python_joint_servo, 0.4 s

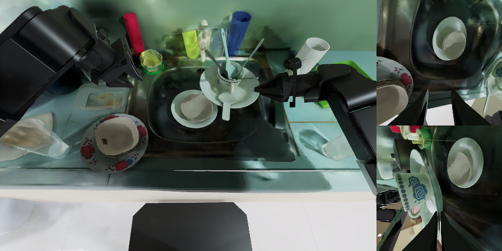R joints -19 36 15 -98 -105 -31 65, 548 -191 140, 26 84 -47, -16 -44 -88, 4. L joints 49 -38 -48 110 92 75 -68, 547 159 178, 17 -44 -88, 31 -83 47, 32. Torso joints 80. Base. Camera 221 22 511, 49 -2 -87, -1 -100 1
right.servo_j([-0.335, 0.631, 0.265, -1.704, -1.830, -0.536, 1.139])
right.gripper.move(0.004)
left.servo_j([0.849, -0.664, -0.829, 1.926, 1.598, 1.313, -1.187])
left.gripper.move(0.032)
torso.move(0.080)
base.move(0.000, 0.000, 0.000)

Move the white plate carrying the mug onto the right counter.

right.servo_j([-0.263, 0.703, 0.130, -1.807, -1.883, -0.603, 1.148])
right.gripper.move(0.000)
left.servo_j([0.850, -0.666, -0.834, 1.926, 1.605, 1.313, -1.182])
